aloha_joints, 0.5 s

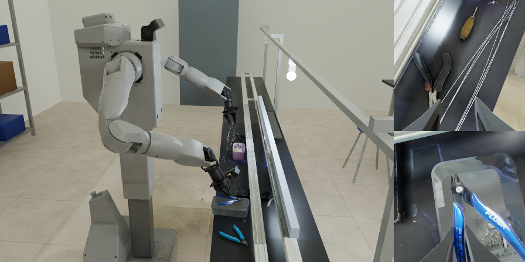R joints -21 -68 55 105 -102 -17 -48, 519 -393 57, 51 -14 -85, -26 -97 1, 13. L joints 48 75 -75 -76 35 4 53, 551 503 109, 22 -49 -85, -92 -40 -1, 37. Torso joints -153. Base. Head 0 57. Camera 489 -1790 880, -8 94 -34, 100 8 0
[0.834, 1.303, -1.307, -1.332, 0.606, 0.065, 0.927, 0.41, -0.363, -1.183, 0.958, 1.826, -1.784, -0.293, -0.835, 0.14, -0.153, 0.000, 0.000, 0.000, 0.000, 1.001]

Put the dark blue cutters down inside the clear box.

[0.834, 1.303, -1.307, -1.332, 0.606, 0.065, 0.927, 0.42, -0.358, -1.169, 0.958, 1.792, -1.767, -0.286, -0.817, 0.00, -0.153, 0.000, 0.000, 0.000, 0.000, 1.001]
